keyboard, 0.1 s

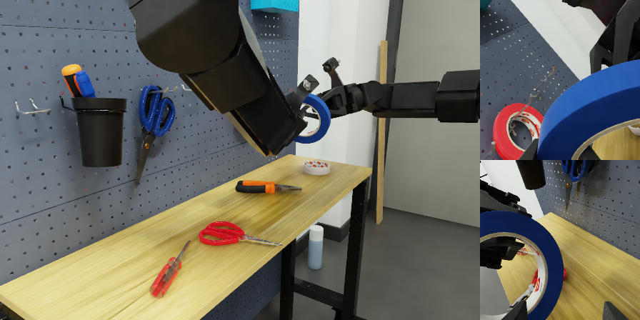R 164 132 885, -88 16 -45, -39 30 87, 44. L 99 113 810, 31 -15 94, 75 64 -15, 23. Camera 348, 0 28 96, 100 0 0

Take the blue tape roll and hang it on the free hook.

R> a1 f2 s3 k1 q3 L> d2 r2 s1 e2 j3 x23
